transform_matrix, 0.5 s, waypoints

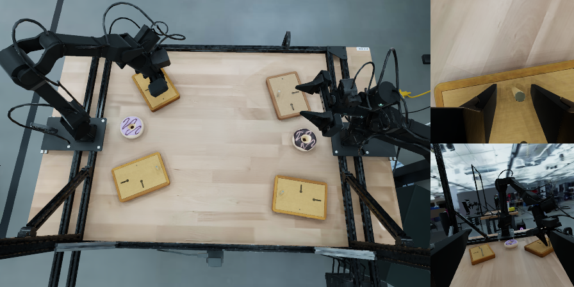R 27 -227 247, 1 98 20, 99 2 -16, 80. L 217 206 37, 14 -35 -92, -93 -38 0, 33. Camera -299 -6 884, 30 1 -95, 2 -100 -1
right matrix: 0.164 0.986 0.010 0.027 -0.199 0.023 0.980 -0.227 0.966 -0.163 0.200 0.247; gripper: 0.080
left matrix: 0.347 -0.927 0.144 0.217 -0.856 -0.375 -0.355 0.206 0.383 0.000 -0.924 0.037; gripper: 0.033

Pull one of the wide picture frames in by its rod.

right matrix: 0.165 0.986 0.010 0.027 -0.198 0.023 0.980 -0.227 0.966 -0.163 0.199 0.247
left matrix: 0.355 -0.922 0.154 0.217 -0.849 -0.387 -0.360 0.205 0.392 -0.003 -0.920 0.037; gripper: 0.000
